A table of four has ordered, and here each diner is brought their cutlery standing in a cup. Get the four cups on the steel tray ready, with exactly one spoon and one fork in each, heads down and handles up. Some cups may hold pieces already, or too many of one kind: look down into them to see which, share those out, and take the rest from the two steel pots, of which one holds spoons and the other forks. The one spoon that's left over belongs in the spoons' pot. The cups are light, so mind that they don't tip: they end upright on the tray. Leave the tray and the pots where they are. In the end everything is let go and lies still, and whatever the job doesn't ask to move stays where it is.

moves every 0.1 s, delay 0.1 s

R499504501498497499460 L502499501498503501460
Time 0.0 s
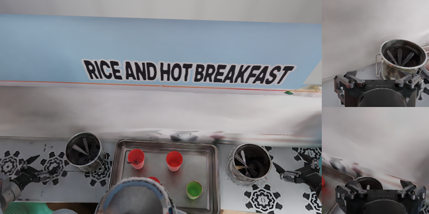C560 R608731328475558577595499532102e598695189 L378770343533556575592499460102e396741209

R498507502495494498460 L504499502497505501460
R495515505490488495460e531466525 L509498505493511503460
R493522507486483492460e540460539 L513498505490516505460e442462510
R490532508481476487468 L518494509488522509468e424445522
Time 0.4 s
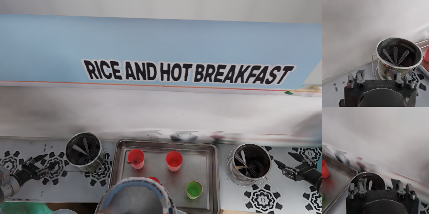C560 R607735330469567567590498544056e606689196 L381769344540562567586499449056e386736214

R489535511479472484481 L521497508485527512480
R487535514481471482493 L524494511485529515493
R487535514483471481500e530501580 L522494512486529516500e439431566
R487531511486475483500e520508569 L523493511489529517500e452427569
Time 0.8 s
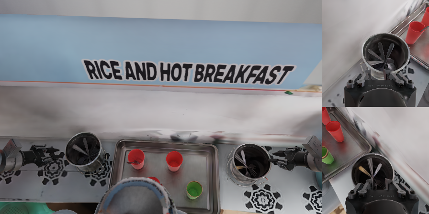C560 R603749334468590531565497576030e623680222 L391766348546581536560501420030e358713232

R488524512490479485500 L520495510491529518500
R493517508494486489500 L518496508493524515500
R493511505497491493500 L513496508495519513500
R498506500498496497500 L508499504497513509500
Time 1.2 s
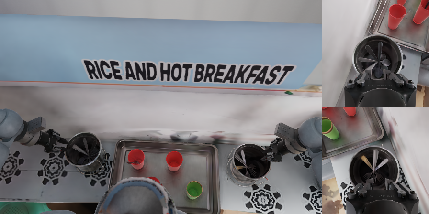C560 R599757339481597512543498590030e629681243 L399763352534593512526503403030e346689258

R497503499 L506499503499509505500
L503501499499504502500
hold
hold
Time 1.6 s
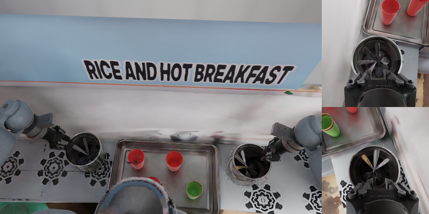C560 R599758339482598510541498591030e629681245 L401763353529596507515503401030e345683266

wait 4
L504505501
L509510501500499500500
L521522501500497500500
L531532502500496500500
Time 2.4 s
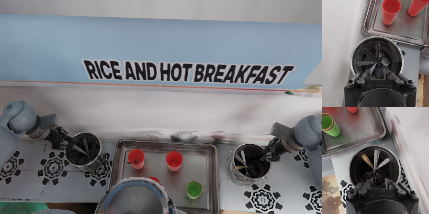C560 R599759339482598510541498591030e629681245 L404766354528596508517503402030e346681268

L536542500499496500500
L536547501499496501500
L526542499
L517534499
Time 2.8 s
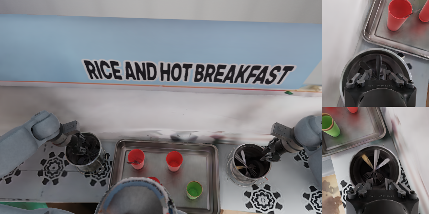C560 R599759339482598510541499591030e629681245 L418783355528596510523503403030e348676279

L509524501
L505518501
L502509502500499500470
L500502501500499500470
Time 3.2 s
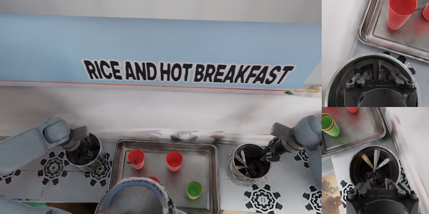C560 R599759339482598510541499591030e629681245 L422792355527596509523502403025e350674287

L499499502500500500481
L499499502500500500486
L500500502501500500486
L500499502501500499486
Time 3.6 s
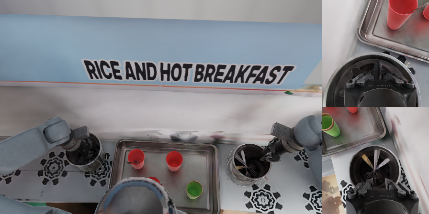C560 R599759339482598510541499591030e629681245 L422792355527596509524502403014e350674288

hold
Le501496502
Le501496502
hold
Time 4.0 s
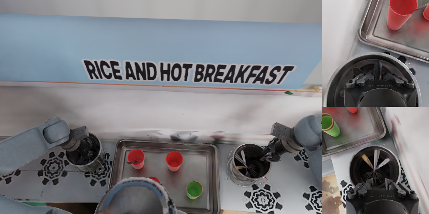C560 R599759339482598510541499591030e629681245 L422792355528596509524502403014e350673288

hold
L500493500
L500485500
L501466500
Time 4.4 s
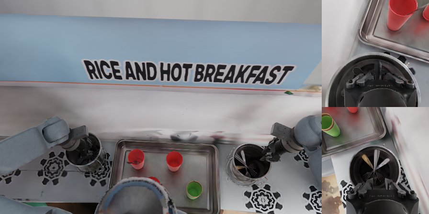C560 R599759339482598510541499591030e629681245 L422790355528596509524502403014e350673287

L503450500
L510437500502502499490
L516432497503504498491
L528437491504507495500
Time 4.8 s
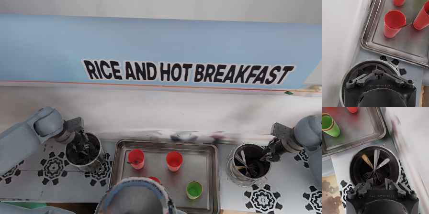C560 R599759339482598510541499591030e629681245 L422773354528596508523502403000e348673280

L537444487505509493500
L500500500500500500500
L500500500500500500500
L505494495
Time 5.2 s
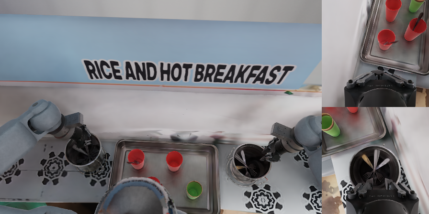C560 R599759339482598510541499591030e629681245 L430756352533594510517504402000e347673277

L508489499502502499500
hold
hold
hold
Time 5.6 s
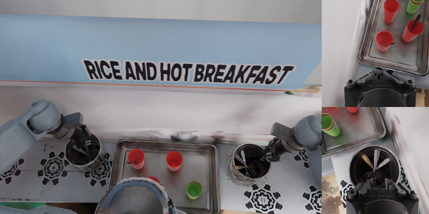C560 R599759339482598510541499591030e629681245 L431754351534593510516505401000e347673276

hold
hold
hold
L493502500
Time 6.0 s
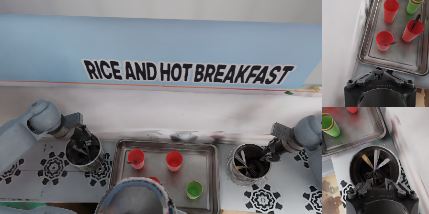C560 R599759339482598510541499591030e629681245 L431754351534593510516505401000e347673276

L486504500
L467509501498499502500
L452513502498499503500
L446515504498499502529
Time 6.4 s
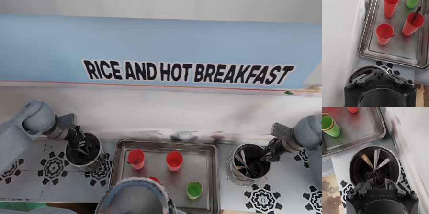C560 R599759339482598510541499591030e629681245 L422757351532594509515504401000e346677272

L446515503498499502529
L460511503499498502523
L475507502499498501507
L489503501
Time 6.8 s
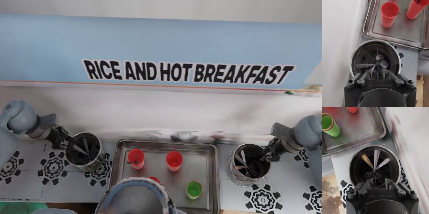C560 R599759339482598510541499591030e629681245 L404762353529595507516503401028e346683266

L495502500
L499501499
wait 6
L504505501500500501500
L509510501
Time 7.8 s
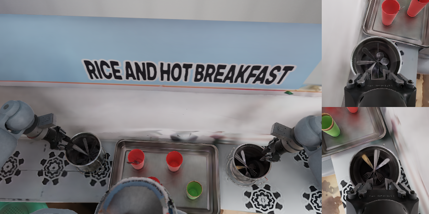C560 R599759339482598510541499591030e629681245 L402763353528596507517503401028e346683267

L520522499499499504500
L528532499498498506500
L534543497497499506500
L533549498498499506500
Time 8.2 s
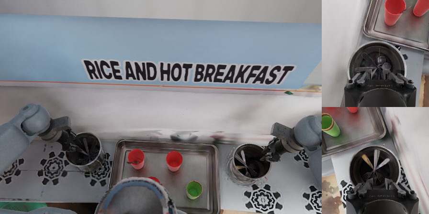C560 R599759339482598510541499591030e629681245 L409770354524597508519503402028e346677273

L522544496498500505500
L514535496498501502500
L506524500
L503518501e508492518
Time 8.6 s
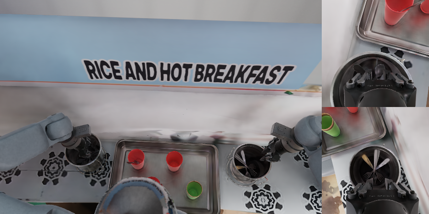C560 R599759339482598510541499591030e629681245 L419789353519598506519502402028e352669291

L501509501500499501472e506489512
L498502500500500501472
L499499501500500500482
hold
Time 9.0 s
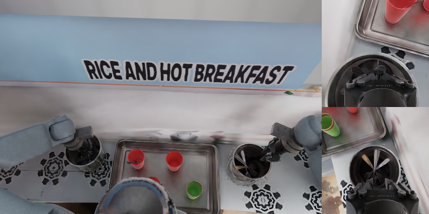C560 R599759339482598510541499591030e629681245 L420792354518598506520502402001e353666294

hold
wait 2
L500493500
L500485500
L502467500
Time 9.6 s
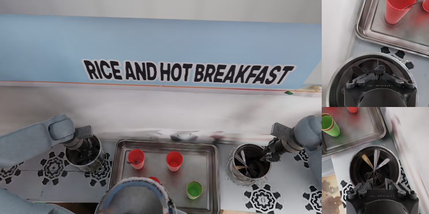C560 R599759339482598510541499591030e629681245 L420790354518598506520502402001e353666293

L503453499e496486481
L513443498502503498500e496485478
L519440493503505497500
L533446487504508494500
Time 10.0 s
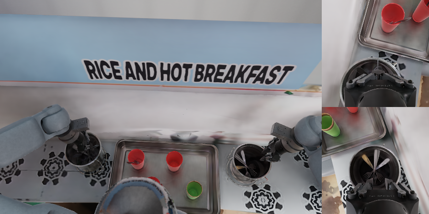C560 R599759339482598510541499591030e629681245 L423770353520598506518502402001e351662287

L544454483505511492500
L554463478505513490500e501491494
L560470477505514489500e503487500
L561477474504515489500
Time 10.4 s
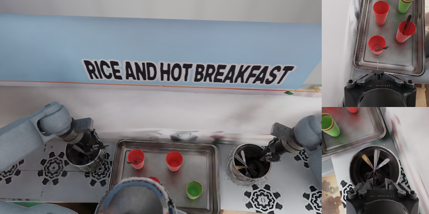C560 R599759339482598510541499591030e629681245 L442752345533594508503507400001e350660282

L562480473504516488500
L562485472503516487500
L563488472501515487500e515479526
L563493472500514488500e520477535
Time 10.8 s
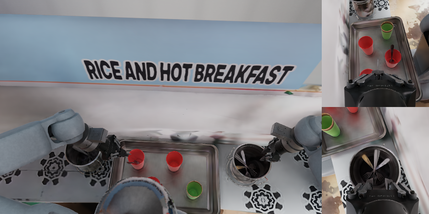C560 R599759339482598510541499591030e629681245 L468744334552585502484513402001e354655288

L563497472500515488500
L563502470498515488500
L563505471497514488500
L562509473497513488500
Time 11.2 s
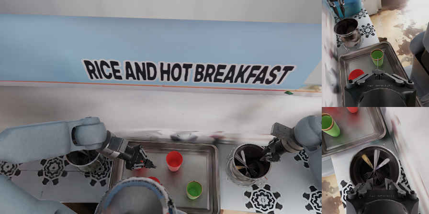C560 R599759339482598510541499591030e629681245 L496743322566574489466516407001e366649306

L562512474496513488500
L561516474494513488500e547527559
L560518477494512489500e550537555
L553517482495510491500
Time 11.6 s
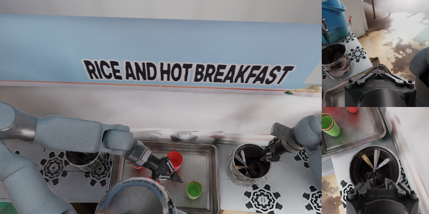C560 R599759339482598510541499591030e629681245 L521748308573561470451517414001e385654328

L545514485495509492500
L530510492497505495500
L519507496498503497500
L509502499
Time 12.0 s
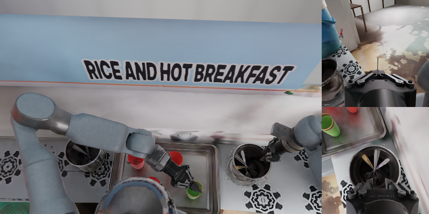C560 R599759339482598510541499591030e629681245 L537752301575552458444516419001e400665340

L503501501
hold
hold
hold
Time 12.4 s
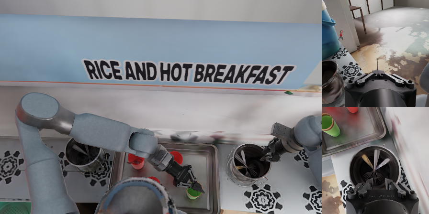C560 R599759339482598510541499591030e629681245 L539753301575551457443516419001e402666341

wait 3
L496503502
L492506504
L493521506
L496533505
L498541505
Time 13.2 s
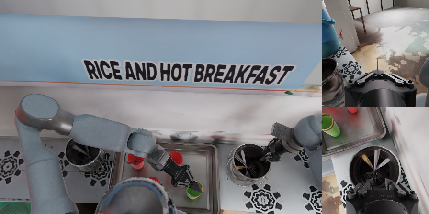C560 R599759339482598510541499591030e629681245 L537758303575550457443517420001e402669341

L499541506
L499536505
L499530504
L500521503e514501505
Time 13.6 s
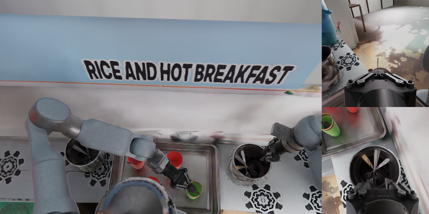C560 R599759339482598510541499591030e629681245 L536773304575551457443517420001e405677343

L499517503e516495505
L499510503501499501531
L499504503500499501531
L499500500500500500524
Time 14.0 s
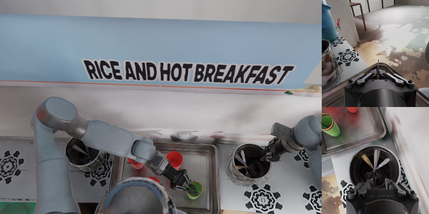C560 R599759339482598510541499591030e629681245 L536778305575551458443516419007e410678344

L500500501500500500507
hold
hold
hold
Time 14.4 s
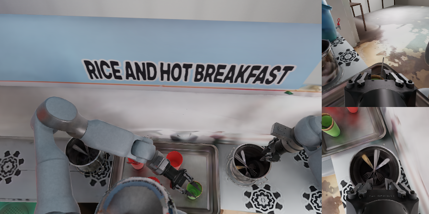C560 R599759339482598510541499591030e629681246 L536778305575551458444516419030e409677344

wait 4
R499501500500496499500 L496494501
R499502500500492499500 L493488503
R497503500499483498500 L484476507500501500500
R496505500499475497500 L476467510501502501500e478467488
R493506501499466495500 L466467512504506503500e476460484
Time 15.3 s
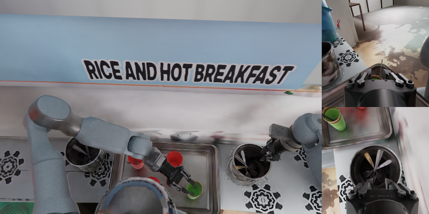C560 R598759339483598506523498597030e630681249 L531772307574551457442516420030e405671342

R493507500499461494500 L458472508506510506500
R491508501501458494500 L449481508510514509500
R491508501502458495500 L444488507513518510500
R490508500502458495500e499492515 L441491508514519510500
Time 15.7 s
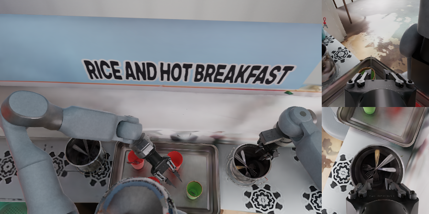C560 R595762341490600499465497594030e630682258 L512762312560564452428518433030e396655336

R491508501503457495500e499491512 L440492509514519510500e482475479
R491505502504457496500 L440492510515519510500e480480477
R490506502505458497500 L441492512516519509500
R490507501506458498500 L442494513516520507500
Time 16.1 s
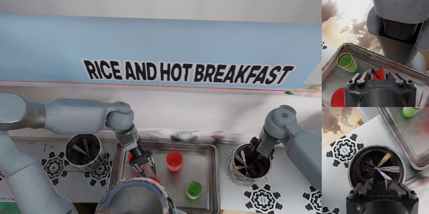C560 R591765342498600501416498555030e630679262 L486760317536582455410518461030e390644327

R488509499506462494500 L441496514516519507500
R498504495502477499500 L466498507509510504500
R494499496498488504500e480400520 L492498499502503500500e490506495
R512496499501478502500e468380519 L475500507507508502500e480509487
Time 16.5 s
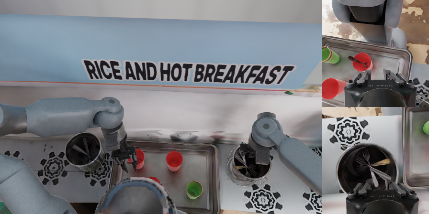C560 R582769343499600507401498513030e628673264 L468759323521591464403516483030e382639318

R522496498504465499500e458377515 L451501517514515504500
R524498493506453498500e467408501 L444500521517518504500
R520500487505445499500e477439491 L444502520517518503500
R511504482503442500500e481457494 L445503522517517502500e454535453
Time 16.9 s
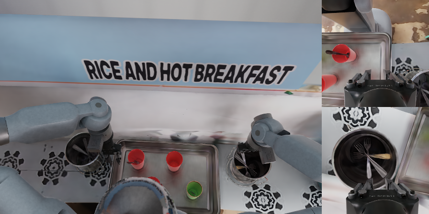C560 R581769348494599514402497478030e622648271 L449759333510598481401512508030e370643308

R503507482502440501500e480463504 L446504523516516501500e462526448
R500512482500446501500e482473513 L449505525516515499500
R500516484499456501500e486485518 L448505525516515498500e520430455
R500524491498476501500 L443504523515514500500e510455454
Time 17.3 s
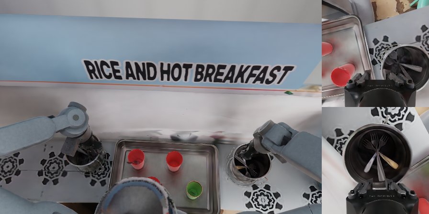C560 R580772345483598513436499423030e617638273 L431761345509599503405508532030e360644291

R497529498499490501500 L444504519513513499500e493489453
R495524501500496500500 L463504510508508498500e492500468
R496518501 L482503506504503498500
R497509501500500501471 L494501504
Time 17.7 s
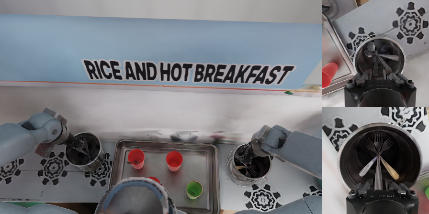C560 R580781344481598509449498414030e616640281 L414762352513598517411503546030e360635277

R499504500500500501471 Le503496501
R499501501500500500482 Le504495502
R499500501500500500484
R499500500500500500484 L500501498
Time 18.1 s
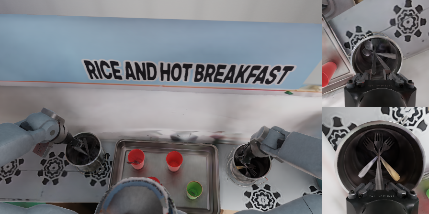C560 R579783344481598509449498414018e616642282 L413762354513597519412503548030e360634276

R499500500500500500484
hold
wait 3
R500493500
R500486500
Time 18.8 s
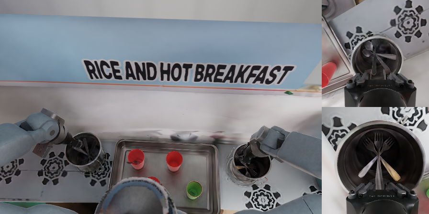C560 R579783344481598509449498414018e616641282 L412762354513597518412503547030e360634276

R499469501
R499456500
R492443502501499501490
R484438501502499502490
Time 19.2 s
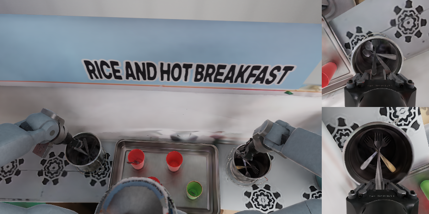C560 R578769344480598508450497414018e614634275 L412762353513597518412503547030e360634276

R470441503503499504490
R460448502504499506490e487477478
R449459502504497507490e489483487
R443466502504497507490
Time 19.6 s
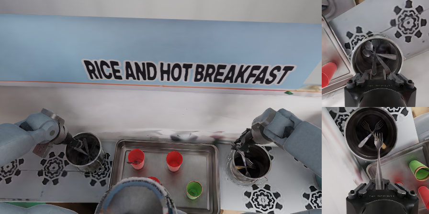C560 R564747345473595512451497413018e609625266 L412762353513597518412503547030e360634276

R438473501505497508490
R437476501505497508490
R436482500504497508490e491494514
R435486500504496508490e489493521
